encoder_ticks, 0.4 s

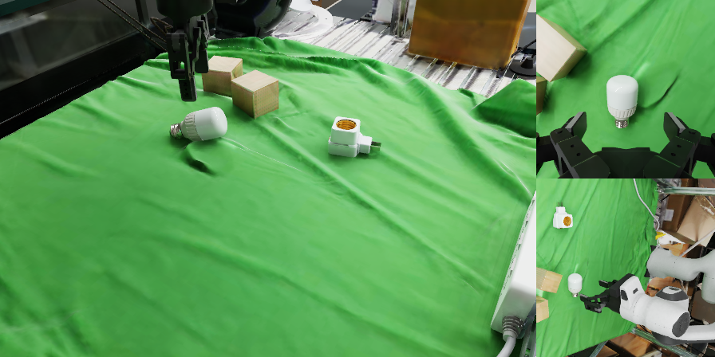R joints 8 18 3 -130 -2 147 29, 530 103 109, 0 0 -100, -88 -47 0, 85. Camera 69 -334 418, 65 44 -62, 54 -84 -3
2142,2250,2078,572,2029,3725,2379,85

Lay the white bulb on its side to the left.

2150,2366,2070,603,2021,3812,2394,85
